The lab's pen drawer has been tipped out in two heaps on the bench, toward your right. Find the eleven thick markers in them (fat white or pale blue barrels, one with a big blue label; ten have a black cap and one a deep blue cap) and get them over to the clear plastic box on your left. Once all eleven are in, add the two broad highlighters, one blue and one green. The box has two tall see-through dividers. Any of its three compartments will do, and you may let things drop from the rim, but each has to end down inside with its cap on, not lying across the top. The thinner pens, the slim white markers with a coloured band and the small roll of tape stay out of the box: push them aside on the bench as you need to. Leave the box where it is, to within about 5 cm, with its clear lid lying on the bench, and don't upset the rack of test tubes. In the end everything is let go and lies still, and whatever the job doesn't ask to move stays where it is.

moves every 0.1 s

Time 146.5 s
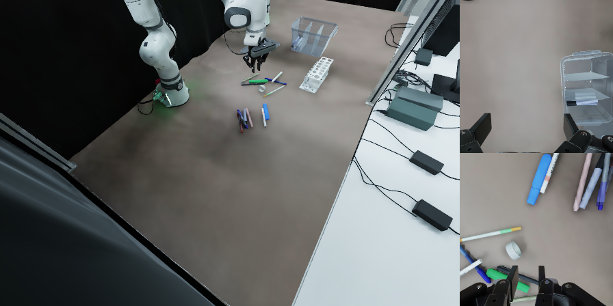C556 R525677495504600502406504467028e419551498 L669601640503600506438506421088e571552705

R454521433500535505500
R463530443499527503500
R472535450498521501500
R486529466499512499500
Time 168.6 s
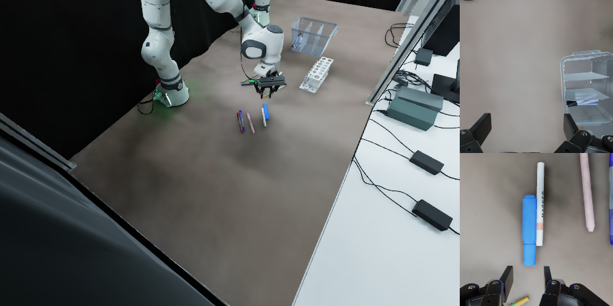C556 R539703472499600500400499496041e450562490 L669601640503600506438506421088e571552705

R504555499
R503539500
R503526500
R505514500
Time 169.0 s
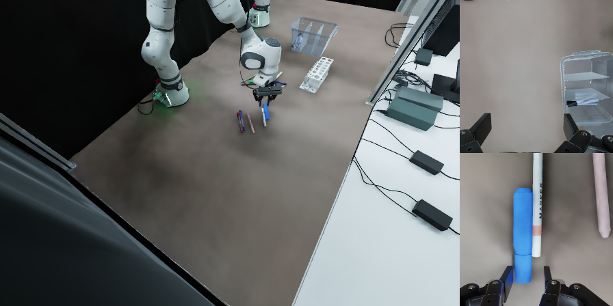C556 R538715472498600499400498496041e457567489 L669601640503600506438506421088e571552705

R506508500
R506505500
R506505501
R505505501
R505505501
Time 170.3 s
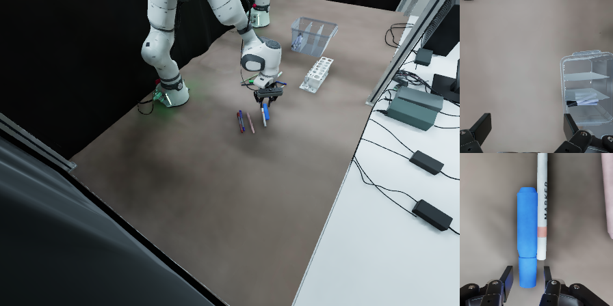C556 R540717472499600499400499497041e459568489 L669601640503600506438506421088e571552705

hold
hold
hold
hold
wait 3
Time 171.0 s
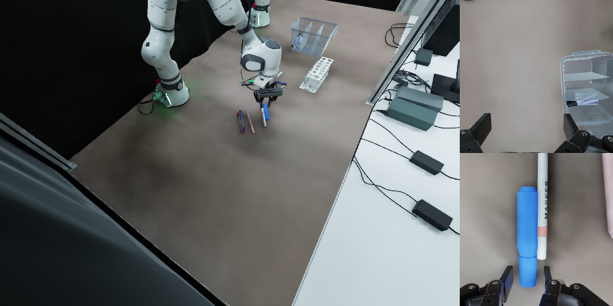C556 R540717472499600500400499497041e459568489 L669601640503600506438506421088e571552705

hold
hold
R499499501500500500460
R499499501500500500460
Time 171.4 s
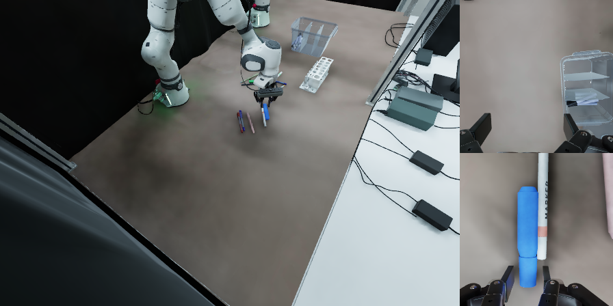C556 R540717472499600500400499497030e459568489 L669601640503600506438506421088e571552705

R499499500500500500461
R499498500500500500479
R499490500500500500479
R499481500500500500479
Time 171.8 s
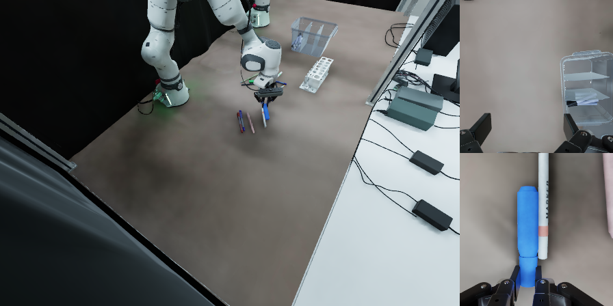C556 R540716472499600500400499496021e458568489 L669601640503600506438506421088e571552705

R500464503
R500448505
R506432521501493499490
R512422536501486497490
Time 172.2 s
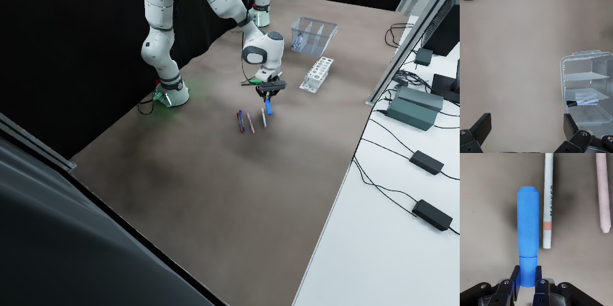C556 R542705474500600501400500493021e453564490 L669601640503600506438506421088e571552705

R518423553502476495490
R521428564502471494490
R524435569502465493490
R526441570501462492490
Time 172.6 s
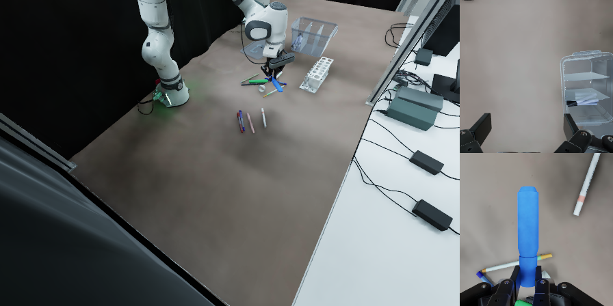C556 R550683493507600505407509463021e443558494 L669601640503600506438506421088e571552705

R529449571500459491490
R530455572500457490490
R532463575499455489490
R534468577498453488490
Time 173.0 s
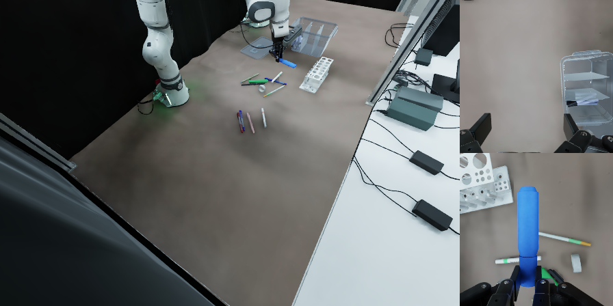C556 R560670516516598510436518426021e441557498 L669601640503600506438506421088e571552705

R536476579496452486490
R541483581495452484490
R545493583494453483490
R547499583493453483490
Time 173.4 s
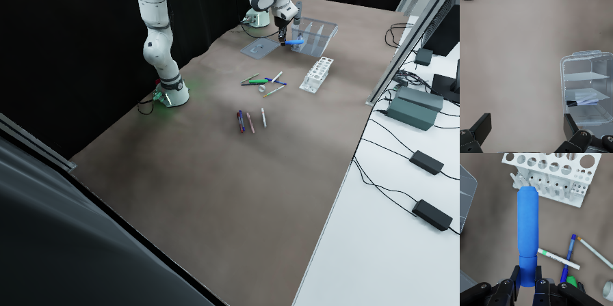C556 R569662541525595518483522404021e445559501 L669601640503600506438506421088e571552705

R550504583490453482490
R552506583489454480490
R553506584488456480490
R553506585488458480490
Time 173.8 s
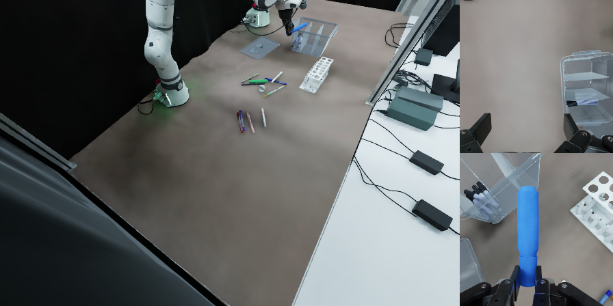C556 R580662566533592523533512406021e455566506 L669601640503600506438506421088e571552705

R553506586487461480490
R554505588488464480490
R554512588488468481490
R555518588489471482490
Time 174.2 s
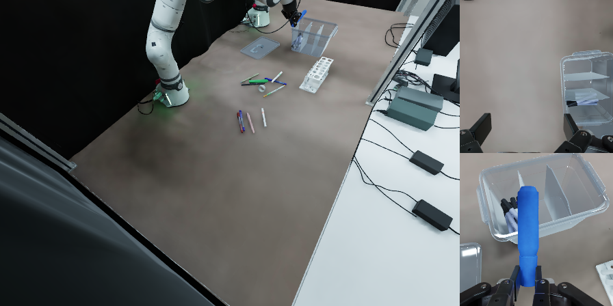C556 R592663591540588528566494425021e467579514 L669601640503600506438506421088e571552705

R552527578491479486490
R550534567492485489490
R541531547494492493490
R534524533495496494490
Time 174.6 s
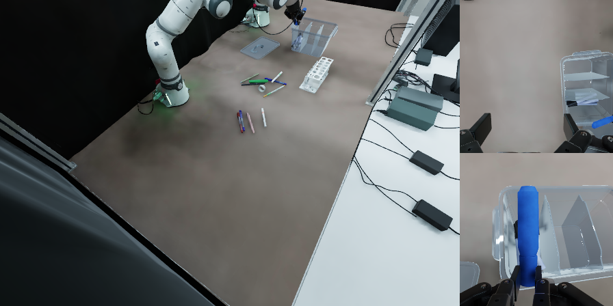C556 R601671610542586531576486437021e477597524 L669601640503600506438506421088e571552705

R525513518495499495490
R517504509495500496490
R511499504495500496490
R507498503495500496490
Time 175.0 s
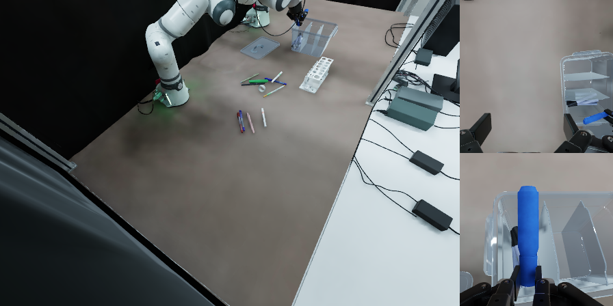C556 R606673613542585531576485437021e479605527 L669601640503600506438506421088e571552705

R505500503495500496490
R503502503495500497490
R502503504497500498490
R502503503
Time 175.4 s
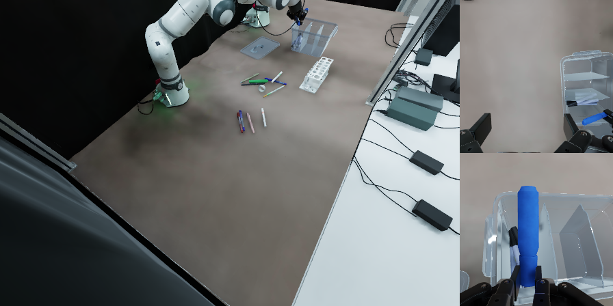C556 R606673613544585529577481439021e479606529 L669601640503600506438506421088e571552705

R503502501
R503501499
R501500498
hold
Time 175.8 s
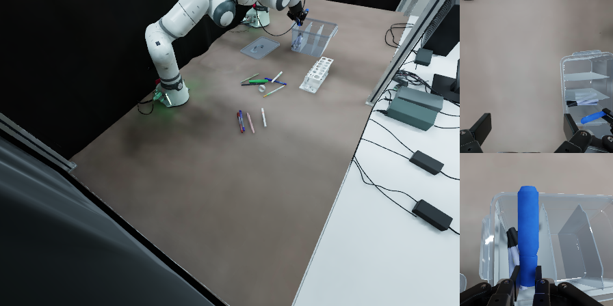C556 R607674613545585528576480438021e479607529 L669601640503600506438506421088e571552705

hold
R499499500
R499499500
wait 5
R498499500500500500514
